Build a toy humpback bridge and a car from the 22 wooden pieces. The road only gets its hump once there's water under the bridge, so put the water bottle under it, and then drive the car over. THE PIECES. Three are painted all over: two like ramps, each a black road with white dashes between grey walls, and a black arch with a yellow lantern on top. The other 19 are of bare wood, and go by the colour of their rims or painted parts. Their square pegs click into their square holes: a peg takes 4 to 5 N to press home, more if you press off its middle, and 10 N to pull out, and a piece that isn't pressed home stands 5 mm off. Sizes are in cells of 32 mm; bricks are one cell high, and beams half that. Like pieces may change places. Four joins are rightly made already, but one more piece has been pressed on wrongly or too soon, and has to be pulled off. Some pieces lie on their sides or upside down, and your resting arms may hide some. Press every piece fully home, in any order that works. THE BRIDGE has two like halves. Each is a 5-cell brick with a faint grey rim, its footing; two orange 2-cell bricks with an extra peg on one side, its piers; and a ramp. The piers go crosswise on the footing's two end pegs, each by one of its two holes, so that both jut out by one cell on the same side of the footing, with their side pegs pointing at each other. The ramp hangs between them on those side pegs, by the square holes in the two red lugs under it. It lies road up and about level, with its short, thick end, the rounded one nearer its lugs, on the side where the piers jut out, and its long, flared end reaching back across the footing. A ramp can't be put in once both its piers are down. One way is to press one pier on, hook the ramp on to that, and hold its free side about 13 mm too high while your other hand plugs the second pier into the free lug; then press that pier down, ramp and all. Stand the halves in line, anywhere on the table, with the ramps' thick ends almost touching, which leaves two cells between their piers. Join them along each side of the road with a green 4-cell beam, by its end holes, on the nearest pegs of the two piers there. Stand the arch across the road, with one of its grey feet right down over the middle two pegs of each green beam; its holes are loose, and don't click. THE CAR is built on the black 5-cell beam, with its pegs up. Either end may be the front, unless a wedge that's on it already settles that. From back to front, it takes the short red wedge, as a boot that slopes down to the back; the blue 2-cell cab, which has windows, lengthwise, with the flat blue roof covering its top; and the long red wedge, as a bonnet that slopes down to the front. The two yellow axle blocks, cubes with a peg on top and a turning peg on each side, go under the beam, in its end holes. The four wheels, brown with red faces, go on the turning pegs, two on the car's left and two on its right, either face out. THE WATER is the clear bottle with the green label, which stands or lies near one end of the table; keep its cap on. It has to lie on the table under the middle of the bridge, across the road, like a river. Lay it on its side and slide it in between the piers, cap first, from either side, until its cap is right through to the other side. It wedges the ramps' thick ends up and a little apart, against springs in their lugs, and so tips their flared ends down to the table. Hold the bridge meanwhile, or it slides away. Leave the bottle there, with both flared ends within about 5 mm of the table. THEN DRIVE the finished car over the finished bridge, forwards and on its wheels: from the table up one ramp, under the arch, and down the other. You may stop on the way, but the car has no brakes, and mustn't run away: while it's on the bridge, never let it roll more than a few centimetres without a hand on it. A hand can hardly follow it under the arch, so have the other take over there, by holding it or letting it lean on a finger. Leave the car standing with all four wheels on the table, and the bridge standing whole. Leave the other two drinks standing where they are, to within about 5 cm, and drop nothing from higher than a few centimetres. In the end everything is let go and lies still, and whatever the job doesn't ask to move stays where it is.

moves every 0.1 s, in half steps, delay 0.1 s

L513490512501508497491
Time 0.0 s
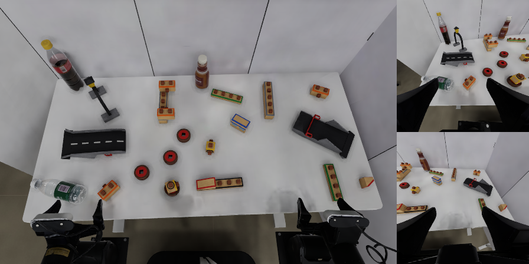C565 R585669281503550587600497498100 L424668279491551586599512504100

L529480523505518496491
L551462540508528493485
L566446551513536488489
L578434559515540483486
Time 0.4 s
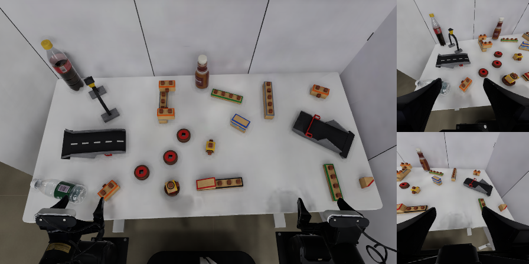C565 R585669281503550587600497498100 L428666283500551586599510494084

L583428561516540481490
L588424563517540478486
L591422564516538476490
L587428560516532476486
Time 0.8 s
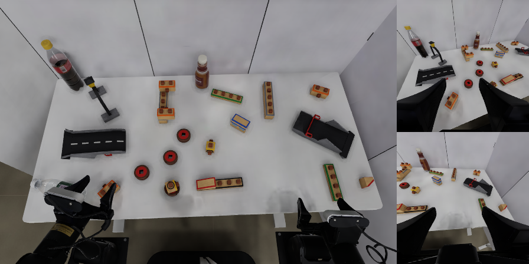C565 R585669281503550587600497498100 L441657292524545586596502472066

L578434554514526477490
L570440549512522478495
L567444548511520478500
L566444551510518477500
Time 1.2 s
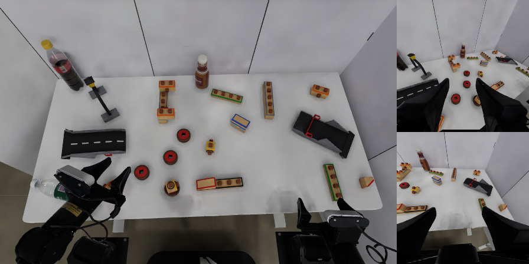C565 R585669281503550587600497498100 L454649301542537583590493457055

L563448550510516477500
L565450553510512477500
L566454555507510475500
L564458556505508476500
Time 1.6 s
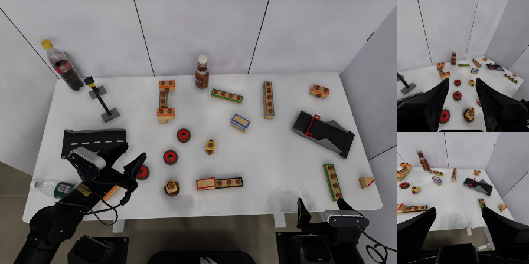C565 R585669281503550587600497498100 L465643308554529579584485448055

L567472553500508478500
L572486550497508482500
L569494541494508485500
L569508530489510489500
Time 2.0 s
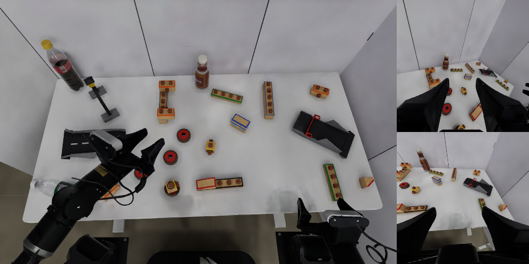C565 R585669281503550587600497498100 L476640316561525575579475444055

L572520518486512493500
L574528513483514496500
L542504528497500493500
L509476544511484489500
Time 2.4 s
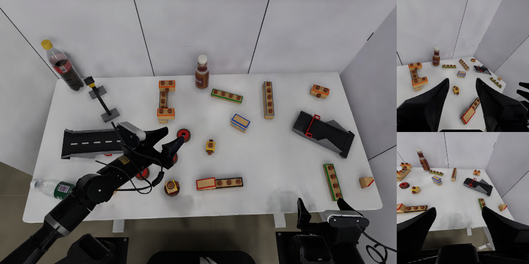C565 R585669281503550587600497498100 L488646319567531568574468441055

L480448556522472485500
L464436560527466482500
L461438557526466485500
L463444552524466486500
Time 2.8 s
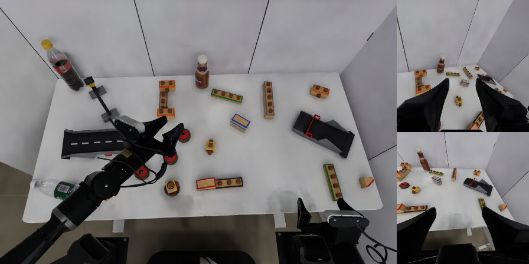C565 R585669281503550587600497498100 L486641327559519579580468448055

L502482536510482492500
L536516524497496497500
L558540515486506502500
L564550515484506502500
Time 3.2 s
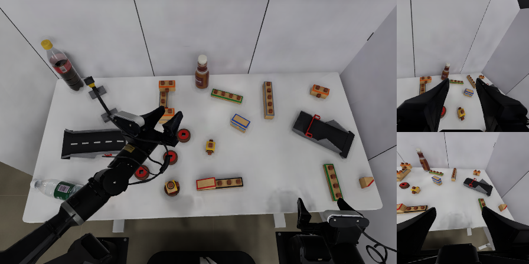C565 R585669281503550587600497498100 L487639332552515584583467454055

L563550517486502502500
L561550518487498501500
L555552523491492504500
L551556525491486506500
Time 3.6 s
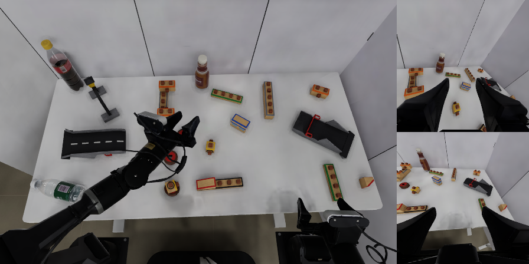C565 R585669281503550587600497498100 L498650334554524581582465455055

L547558526492484507500
L541564520493482509500
L538568515492482512500
L534568510493482514500
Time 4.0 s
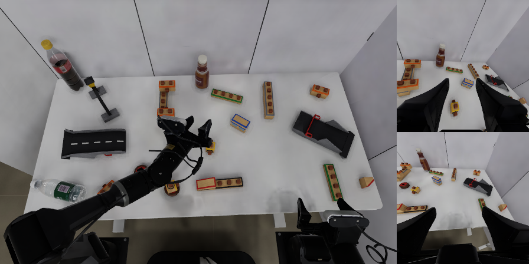C565 R585669281503550587600497498100 L506661337547531583587467464055

L532572504494482517500
L527574498495482519500
L524574495496482521500
L519576488494482522500
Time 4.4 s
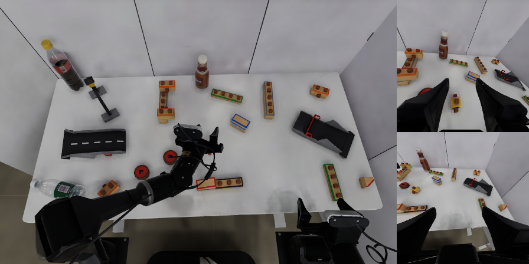C565 R585669281503550587600497498100 L511675337535540585593475473055

L514576486495482524500
L510570483496484523500
L506544489498488516500
L504534490499490513500
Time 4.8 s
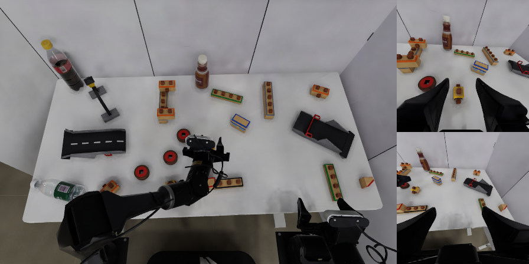C565 R585669281503550587600497498100 L513688334523547585597487481055

L502530488501492513500
L501532487501492513500
L502528488501492513500
L501518491499494509500
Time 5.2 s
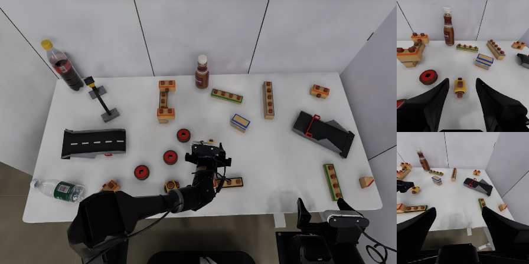C565 R585669281503550587600497498100 L514694332516549586599494485055

L500514494501496508500
L500512494500496506500
L500514494501496508500
L500514494501496508500
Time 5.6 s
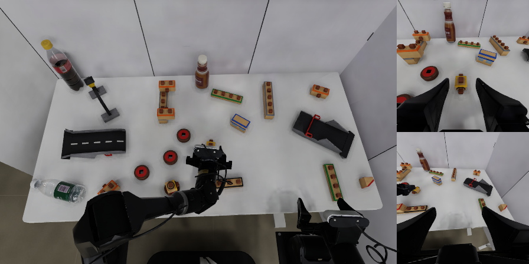C565 R585669281503550587600497498100 L514697330512550586599498487055

L500512494501496508500
L500508496502496506500
L501502497
hold
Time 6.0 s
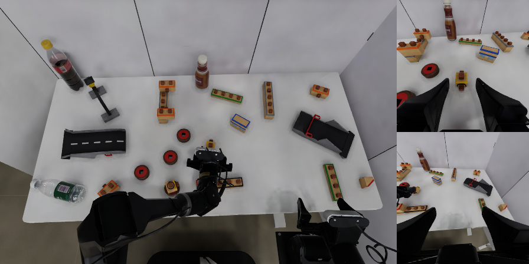C565 R585669281503550587600497498100 L514699329509551586599502488055

hold
hold
hold
hold
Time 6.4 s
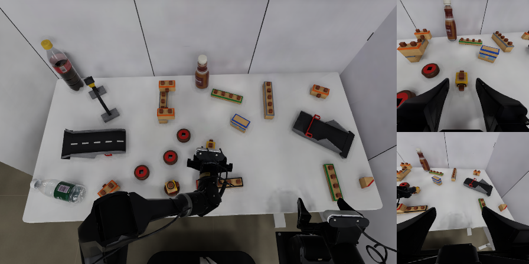C565 R585669281503550587600497498100 L514699329509550586599502489055

hold
hold
hold
L499512513
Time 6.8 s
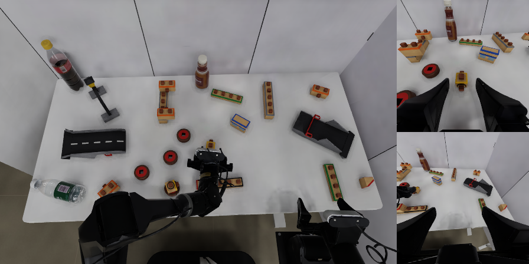C565 R585669281503550587600497498100 L514699329508550586599502489055

L495520524499502498500
L495520526
L500520526
L500524522
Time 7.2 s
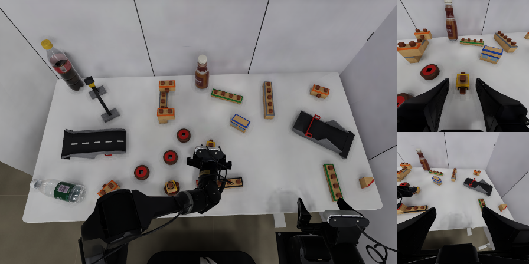C565 R585669281503550587600497498100 L513701332508550586599502490055

L505524517
L507514512
L507510512
L507510512
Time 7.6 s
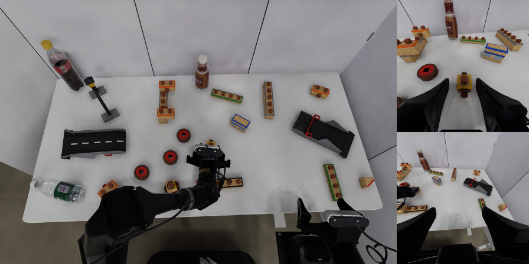C565 R585669281503550587600497498100 L513704334508550586599503489055

L506514515
L504516516
L505512513
L506508509
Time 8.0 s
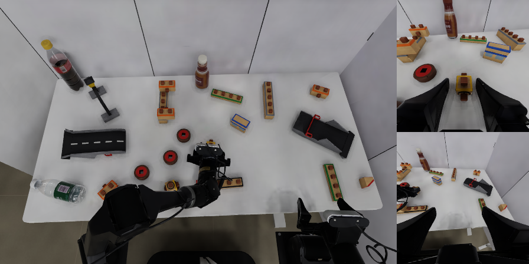C565 R585669281503550587600497498100 L513706336508550586599503489055

L504504505
L503502503
L503502503
L503502503
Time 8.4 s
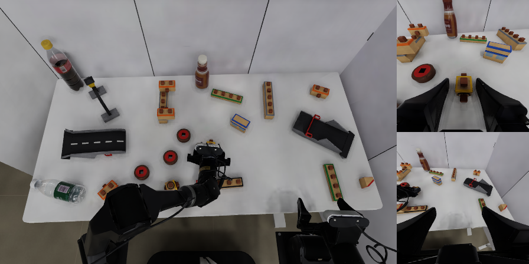C565 R585669281503550587600497498100 L513706337508550586599503489055

L503502503
L503502503
L503502503
L503502503
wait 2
L500500500500500500465
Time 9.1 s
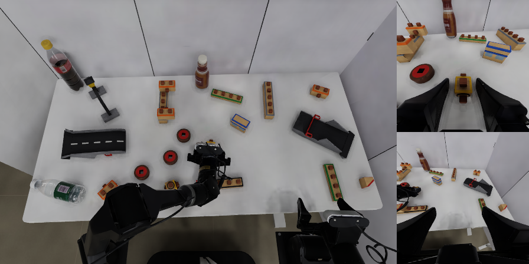C565 R585669281503550587600497498100 L513707337509550586599502488055

L500500500500500500465
L500500500500500500479
L500500500500500500489
L500500500500500500489
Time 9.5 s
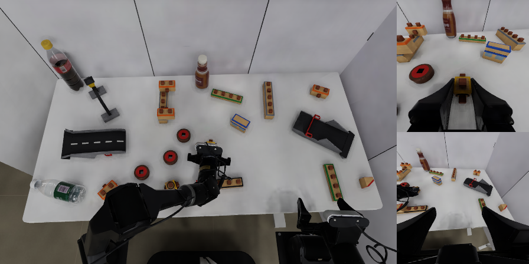C565 R585669281503550587600497498100 L514707337509550586599502488031

L500500500500500500489
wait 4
L498476501
L498452501499500498490
L495452513494498485490
L489460526492494471490
L486474534489492461490
L484482535486492456490
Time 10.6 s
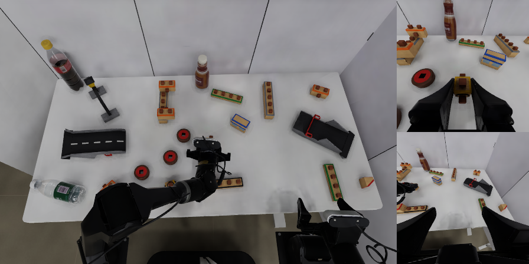C565 R585669281503550587600497498100 L513701339513552584599492489031

L482484531484494457490
L480486525483494457490
L477486522482494460490
L473486519482494460490
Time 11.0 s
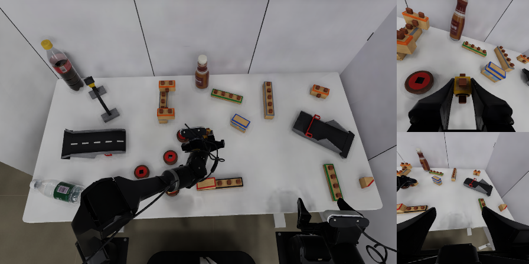C565 R585669281503550587600497498100 L510699346522555580595468497031

L472488516480494461490
L470488512477492460490
L469488508478492462490
L465488505476492462490
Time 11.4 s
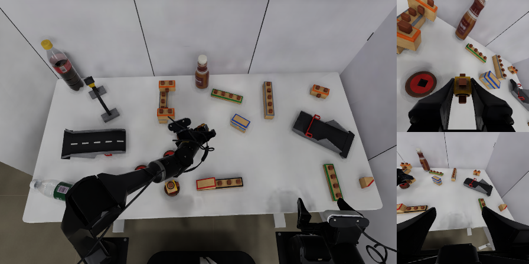C565 R585669281503550587600497498100 L505697349530559575585447507031

L451486511479486465490
L438480519485480467490
L428474525491474473490
L423472527495470476490
